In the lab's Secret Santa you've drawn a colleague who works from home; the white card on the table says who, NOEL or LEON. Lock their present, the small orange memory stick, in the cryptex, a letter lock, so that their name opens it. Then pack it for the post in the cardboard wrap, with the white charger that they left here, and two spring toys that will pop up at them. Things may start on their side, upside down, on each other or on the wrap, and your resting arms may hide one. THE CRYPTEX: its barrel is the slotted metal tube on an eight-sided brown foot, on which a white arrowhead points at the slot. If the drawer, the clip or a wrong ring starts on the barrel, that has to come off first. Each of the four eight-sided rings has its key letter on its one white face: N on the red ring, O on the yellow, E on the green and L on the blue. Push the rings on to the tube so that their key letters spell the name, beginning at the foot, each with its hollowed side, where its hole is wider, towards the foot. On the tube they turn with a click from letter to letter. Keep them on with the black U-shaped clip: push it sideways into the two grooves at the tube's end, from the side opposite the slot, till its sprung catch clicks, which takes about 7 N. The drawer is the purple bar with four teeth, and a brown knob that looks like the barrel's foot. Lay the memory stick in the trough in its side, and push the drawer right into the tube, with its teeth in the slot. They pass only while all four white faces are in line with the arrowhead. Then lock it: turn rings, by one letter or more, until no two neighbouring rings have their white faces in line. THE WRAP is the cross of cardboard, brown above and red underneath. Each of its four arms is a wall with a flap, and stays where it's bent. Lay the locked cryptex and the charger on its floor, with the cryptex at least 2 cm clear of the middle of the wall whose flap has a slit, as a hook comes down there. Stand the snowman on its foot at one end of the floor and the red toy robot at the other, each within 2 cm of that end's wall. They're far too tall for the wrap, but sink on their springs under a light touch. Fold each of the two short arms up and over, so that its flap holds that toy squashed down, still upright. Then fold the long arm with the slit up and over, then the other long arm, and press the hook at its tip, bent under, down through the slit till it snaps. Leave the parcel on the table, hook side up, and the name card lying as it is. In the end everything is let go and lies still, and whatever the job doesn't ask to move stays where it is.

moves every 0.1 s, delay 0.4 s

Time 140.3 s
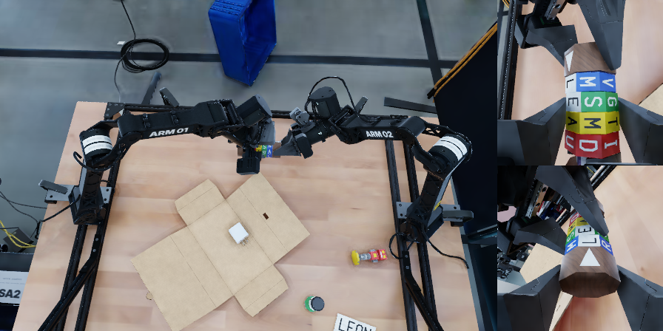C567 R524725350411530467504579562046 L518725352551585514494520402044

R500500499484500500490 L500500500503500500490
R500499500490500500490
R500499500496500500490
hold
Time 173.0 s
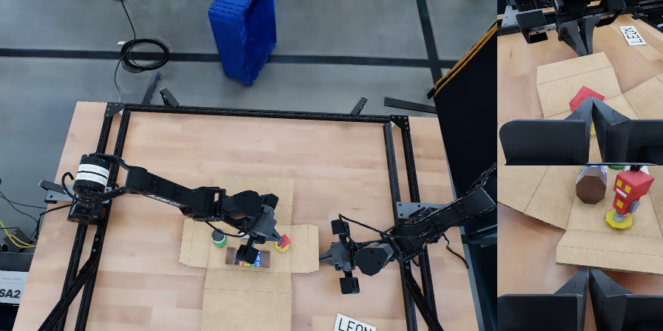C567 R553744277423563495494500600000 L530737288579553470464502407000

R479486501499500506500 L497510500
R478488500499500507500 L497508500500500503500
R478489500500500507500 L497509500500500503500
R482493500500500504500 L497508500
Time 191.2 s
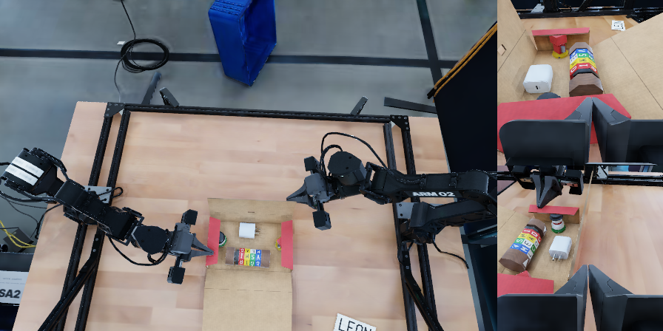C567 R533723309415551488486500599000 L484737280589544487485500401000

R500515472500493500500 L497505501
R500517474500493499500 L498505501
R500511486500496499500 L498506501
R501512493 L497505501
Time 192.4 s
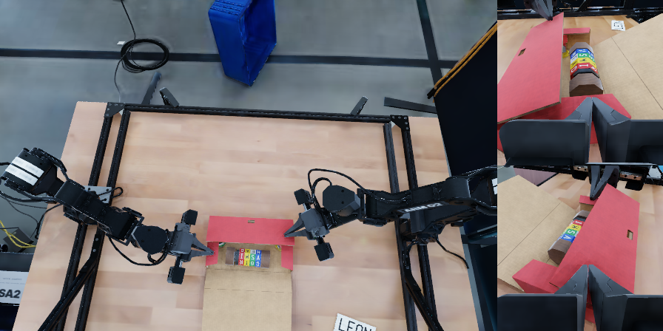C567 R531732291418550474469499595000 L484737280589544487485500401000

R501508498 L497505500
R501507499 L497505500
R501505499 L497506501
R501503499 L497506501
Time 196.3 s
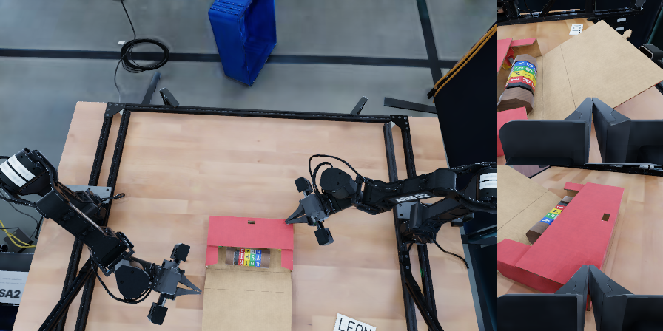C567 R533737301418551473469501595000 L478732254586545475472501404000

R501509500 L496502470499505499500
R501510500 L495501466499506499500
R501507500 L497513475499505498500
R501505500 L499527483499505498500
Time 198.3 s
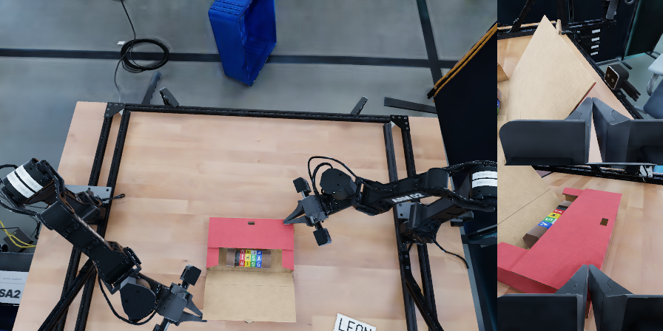C567 R532737301416547472468499595000 L483723242583542464460500408000

R502504500 L501487528500498500500
R502505501 L500488533500497500500
R502505501 L501490530500496500500
R502505500 L501493531501496499500
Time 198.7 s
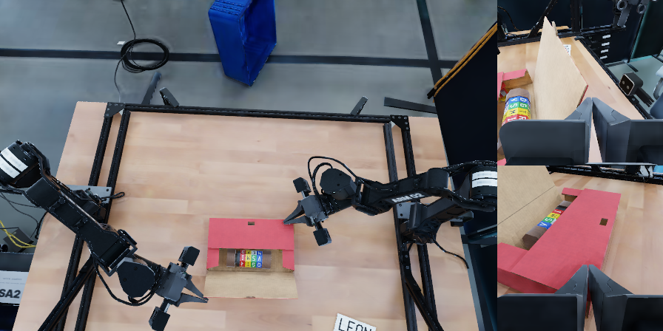C567 R532737301416547472468499595000 L484716252584542466463501407000

R502505500 L501495535501496499500
R502505500 L501497531500497500500
R502505501 L501501530500497500500
R502505501 L501505534500496499500
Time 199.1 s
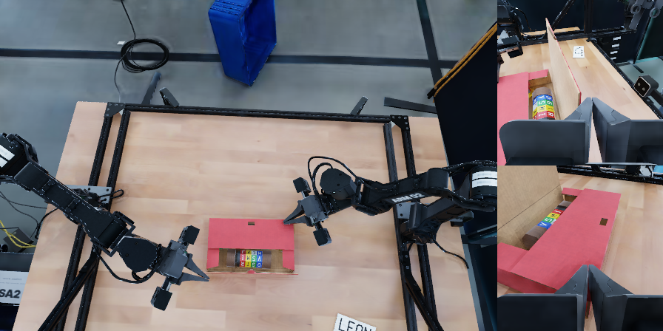C567 R532737301416547472468499595000 L485712264586542470467500406000

R502505500 L500506530500497499500
R502505500 L500510528500497500500
R502505500 L501516529501496500500
R502505501 L501516526501497500500
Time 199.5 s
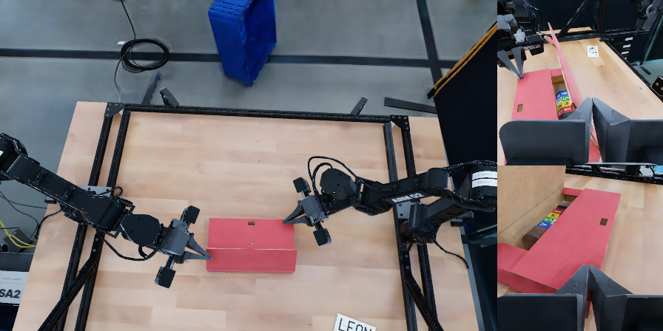C567 R532737301416547472468499595000 L485713277587542474471500404000

R502504501 L501520522501497500500
R502505500 L501526522
R502505500 L500525519500498500500
R502497500 L500513510
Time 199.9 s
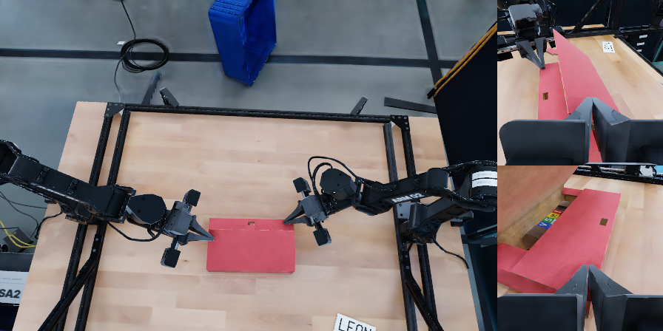C567 R532737301416547472468499595000 L486718288588541478476501403000

R502489501 L500503503
R502486505500499498500 L511495501501503504500
R502483509500497500500 L522490501502507507500
R488477513500492503500 L517490500502506505500
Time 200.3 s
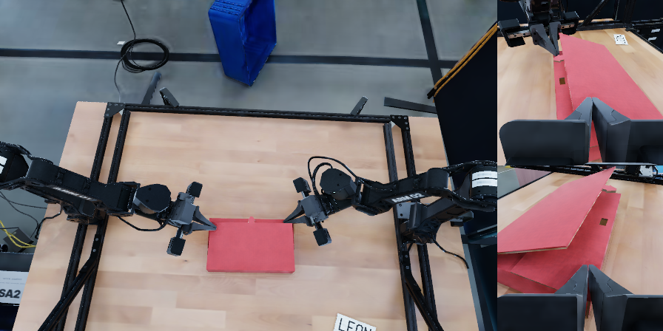C567 R532737301417548472468499595000 L486726295589541480478500402000

R476477512499489504500 L506496500
R480483508499492504500
R479487502500493503500
R473487498499492503500
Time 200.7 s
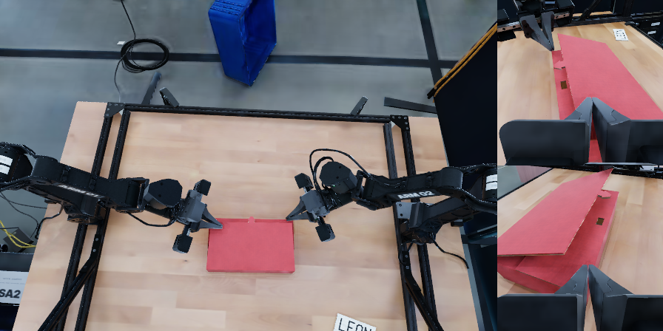C567 R532732304419550469465502594000 L492723295585547476472501404000

R470484498499491503500
R482490499500494502500
R485492499500496502500
R485493498500496502500
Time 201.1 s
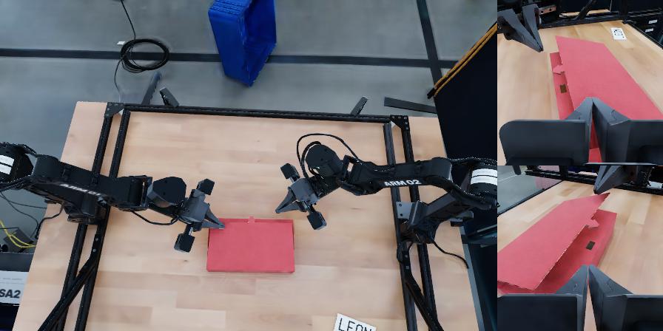C567 R522726306422546459454501589000 L492723295584548476472501404000

R484491499500496502500
R487493500500497501500
R490494500500497502500
R492495500
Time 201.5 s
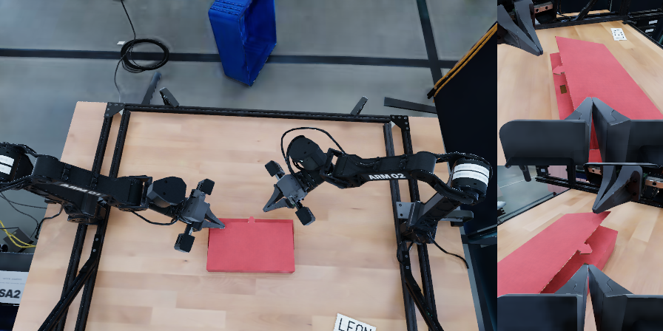C567 R515723306424544452447501585000 L492723295584548476472501404000

R493496499500498501500
R493496499
R494496500500498501500
R495496500
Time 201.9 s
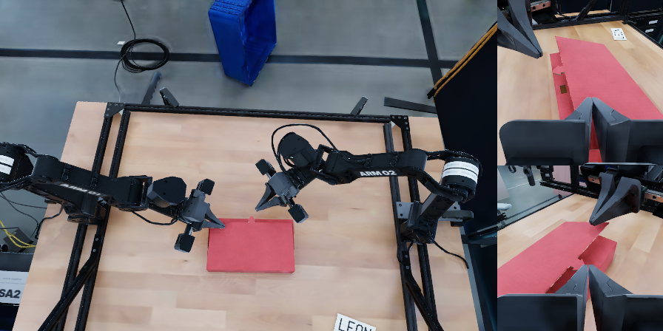C567 R511721306425543449444501583000 L492723295584548476472501404000

R495496500
R496497500
R497498500
R498499501
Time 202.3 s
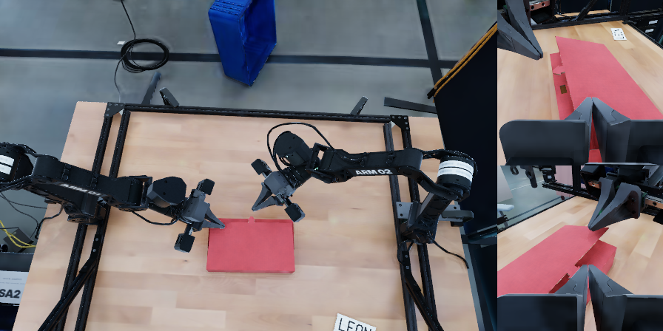C567 R509720305426542447442501582000 L492723295584548476472501404000

hold
hold
R499498500
hold
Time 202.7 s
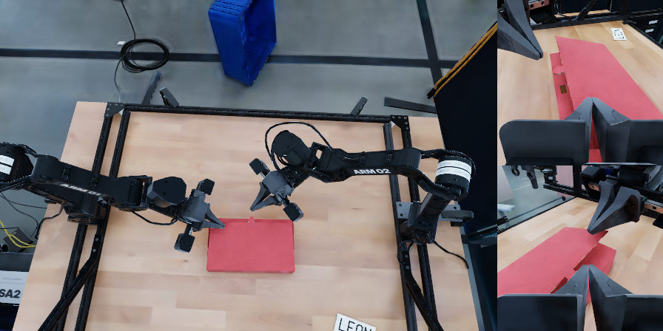C567 R508720305426542447442501582000 L492723295584548476472501404000

hold
R500507494500498501500
R499514488500496501500
R500516488500496500500
R500515492
R500513496
R500512498
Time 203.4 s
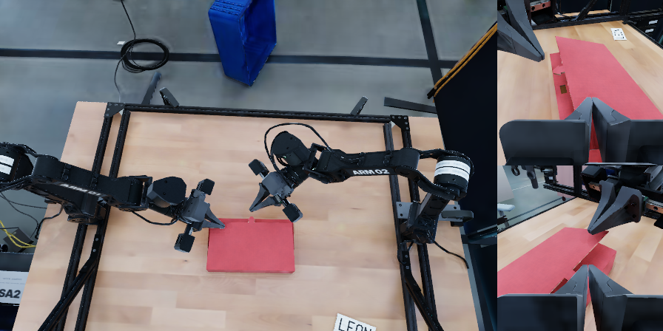C567 R508722303427541446440500580000 L492723295584548476472501404000

R500510497
R500510495
R501507497
R501503499
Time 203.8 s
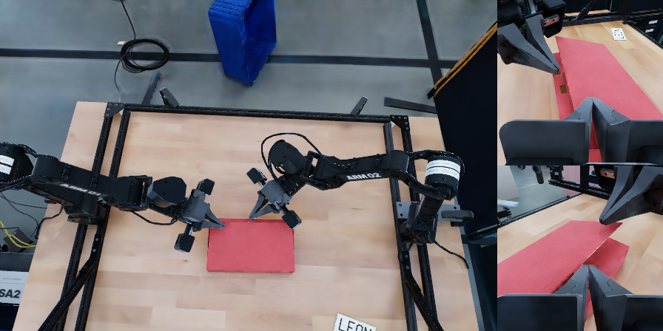C567 R508727301428541444439500579000 L492723295584548476472501404000

R504501509
R507499519
R516496524 L512501500
R523494522 L525501500
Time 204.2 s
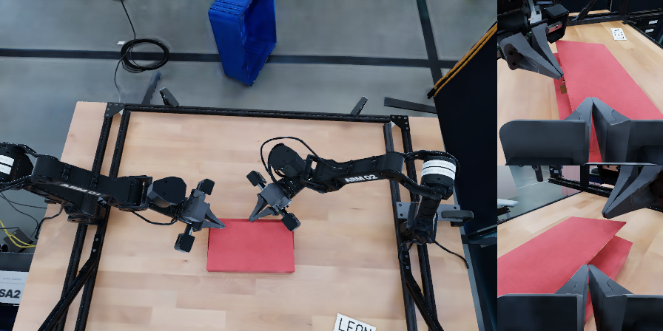C567 R508729300428541445439500579000 L492723295584548476472501404000

R524494518 L528500500
R517496512 L519500500
R507498505 L515501500
L515501500
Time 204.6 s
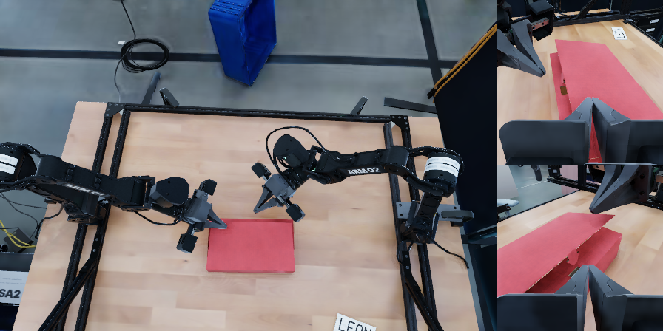C567 R514728308428541444439501579000 L496724295584548476472501404000

L515500499
L512500500
L509500500
L508500500500500499500
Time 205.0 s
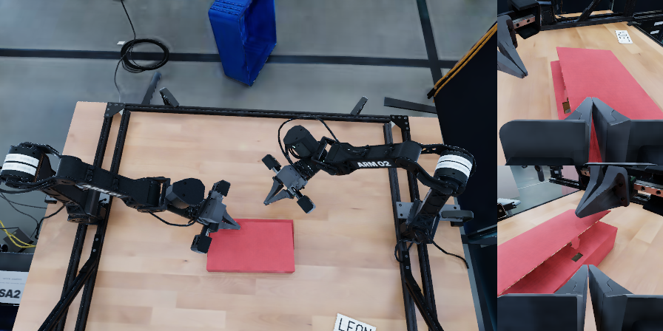C567 R518727311428541444439500579000 L503724294584548476472501404000

L507499500
L506499500
L505500500
L505500500
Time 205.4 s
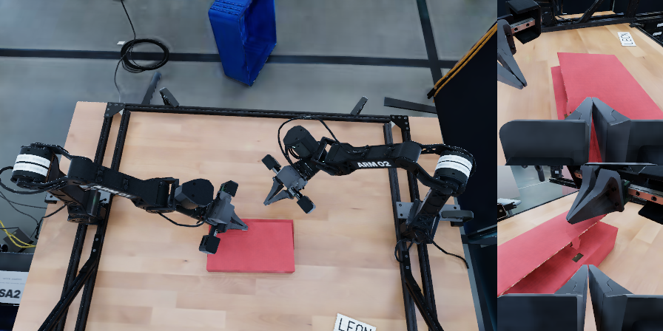C567 R518727311428541444439500579000 L508725294584548476472501404000

L505499500
L503499500
hold
hold
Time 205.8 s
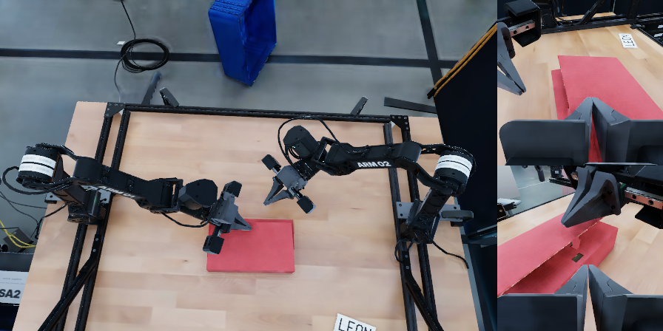C567 R518727311428541444439500579000 L510725294584548476472501404000

hold
L501508503
L501518506
L500515505
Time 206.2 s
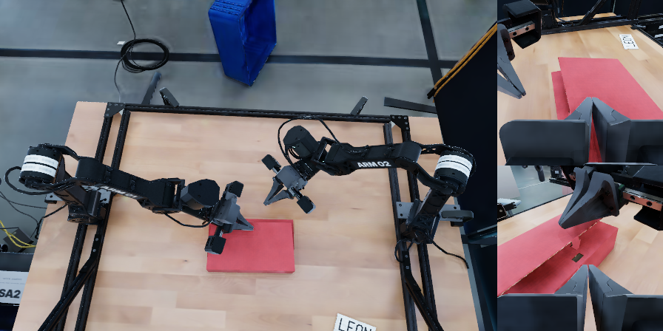C567 R518727311428541444439500579000 L510725294585548476472501404000

L500511503
L499514502
L499511502
L499510502
L499510501
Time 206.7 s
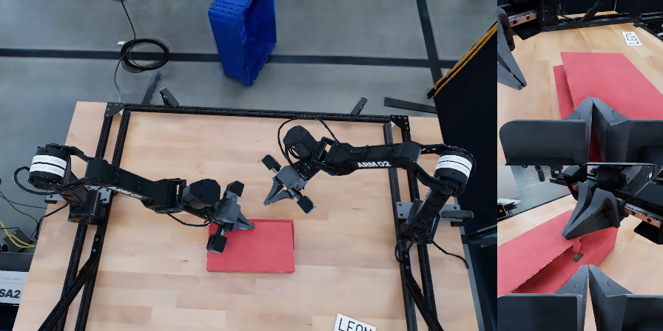C567 R518727311428541444439500579000 L511729296585547476472501404000

L499511501
L499510500
L499508501
L499506501
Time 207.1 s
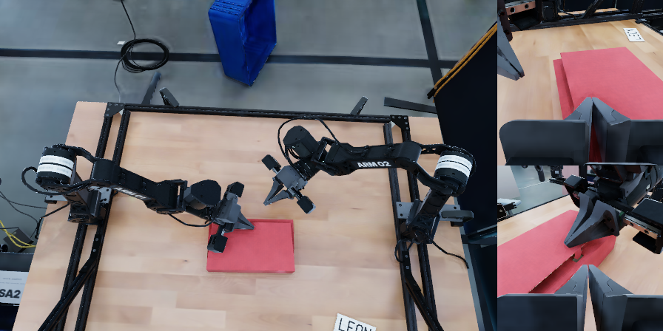C567 R518727311428541444439500579000 L511733296585547476472501404000

L498507500
L498508500
L499508501
L499508501
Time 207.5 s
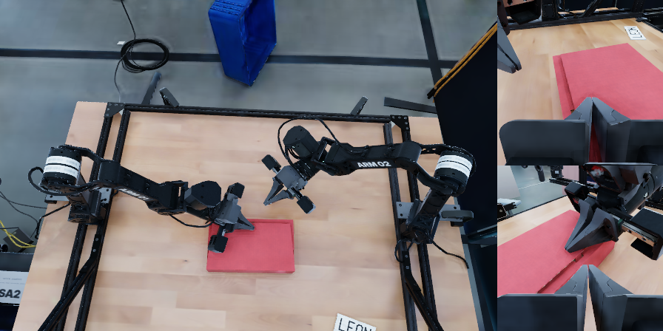C567 R518727311428541444439500579000 L511735297585546475472501404000

L499507500
L498506501
L497506500
L497505500
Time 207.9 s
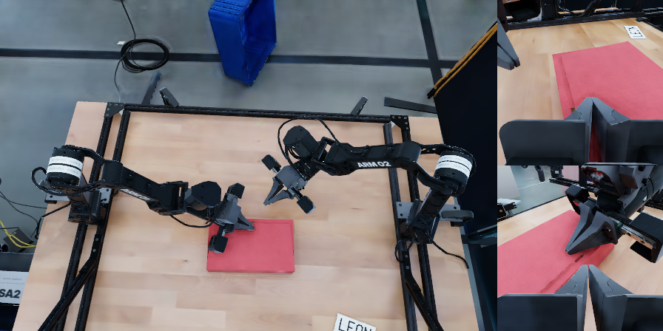C567 R518727311428541444439500579000 L512736297586545475472501404000

L497506500
L497506500
L497506500
L497506501
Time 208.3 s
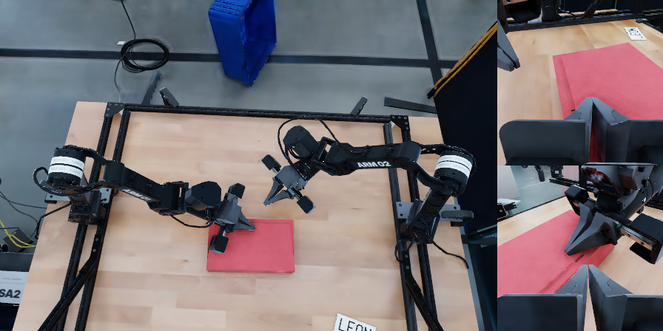C567 R518727311428541444439500579000 L512736297586544475472501404000

L498504500
L498504500
L498504500
L498504500
L498504500
L498505500
L498504500
L498504500
L498505500
L498505500
R507480500501500500540 L497488500500499501540
R513460501501500500540 L497472500500499501540
R509469500500500500540 L494467500500500501540
R503490500500500500532 L494467500500500499533
R500500500500500500519 L493474500500500499520
R500501499500500500508 L496485500500500499509
L496488499
L495486500
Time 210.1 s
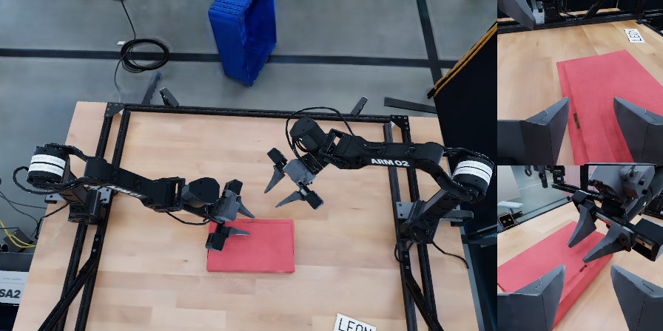C567 R521716311428541444439500579053 L509727297584548477473501404053

L495486500
L496488500
L497490500
L498492500
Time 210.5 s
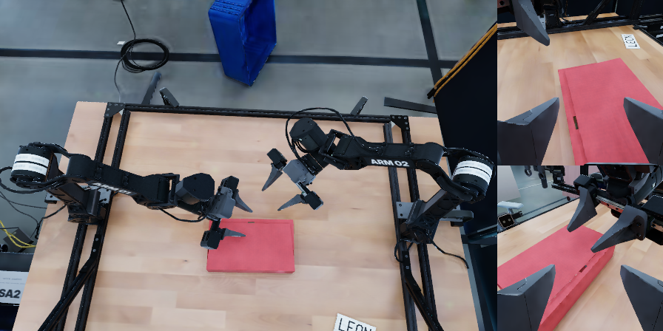C567 R521717311428541444439500579061 L507722297585548477473501404061

L498492499
L498492499
L499492499
L499493500
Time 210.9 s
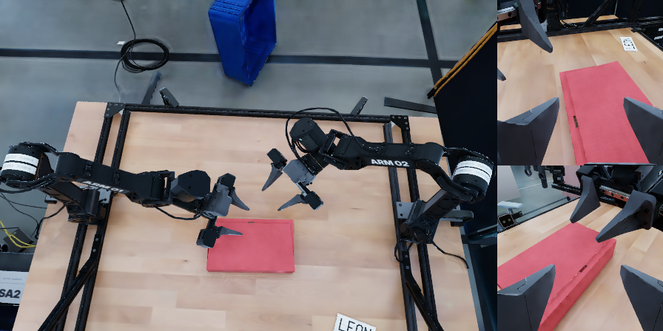C567 R521717311428541444439500579061 L505719297585548477473501404061

L499494500
L500496499
L500497499
L500498499
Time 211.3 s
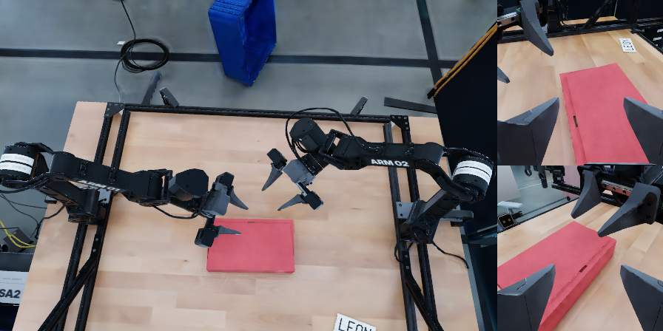C567 R521717311428541444439500579061 L504717297585548477473501404061

L500498500
L501497500
L501498500
hold
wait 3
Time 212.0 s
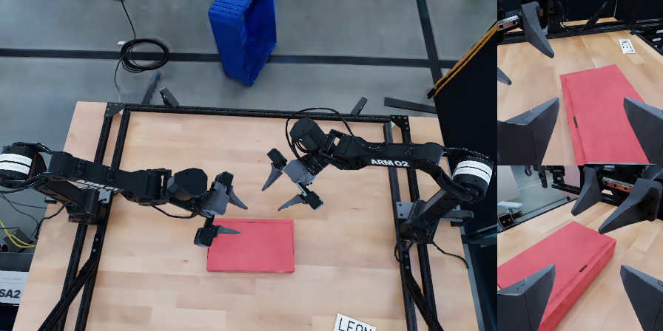C567 R521717311428541444439500579061 L504716297585548477473501404061

hold
hold
hold
hold
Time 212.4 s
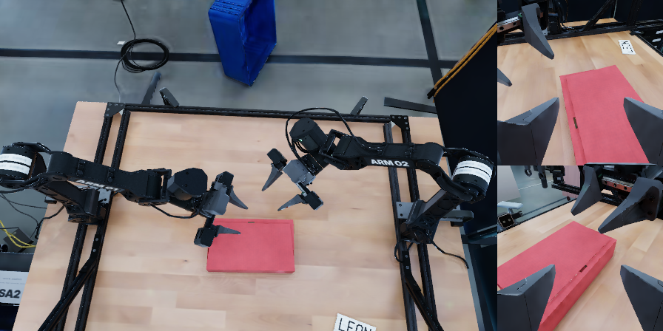C567 R521717311428541444439500579061 L504716297585548477473501404061

hold
hold
hold
hold
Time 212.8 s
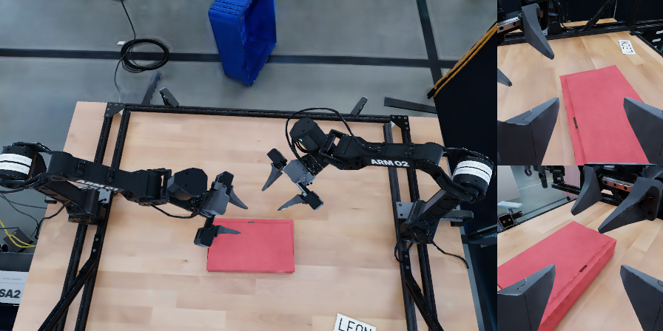C567 R521717311428541444439500579061 L504716297585548477473501404061

hold
hold
hold
hold
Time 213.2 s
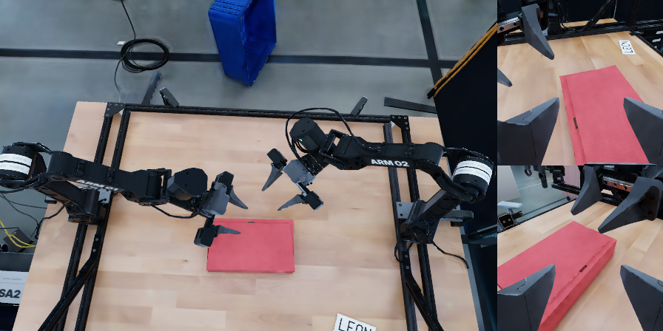C567 R521717311428541444439500579061 L504716297585547477473501404061

done
